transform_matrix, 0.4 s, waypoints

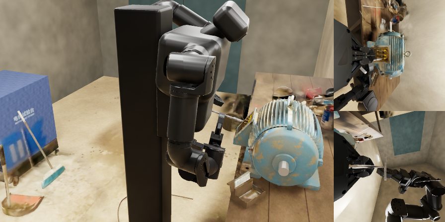R 35 246 244, 0 86 50, 18 -49 85, 8. L 18 285 295, 86 -5 -51, -5 -100 0, 0. Camera 248 -1054 861, -32 85 -42, 94 35 0
right matrix: -0.984 0.178 -0.005 0.035 -0.094 -0.495 0.864 0.246 0.151 0.851 0.503 0.244; gripper: 0.008
left matrix: 0.509 -0.050 0.860 0.018 -0.022 -0.999 -0.045 0.285 0.861 0.004 -0.509 0.295; gripper: 0.000

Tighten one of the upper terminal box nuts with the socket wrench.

right matrix: -0.984 0.176 -0.005 0.045 -0.093 -0.495 0.864 0.248 0.150 0.851 0.504 0.243; gripper: 0.000
left matrix: 0.509 -0.050 0.859 0.018 -0.021 -0.999 -0.045 0.285 0.861 0.005 -0.509 0.294
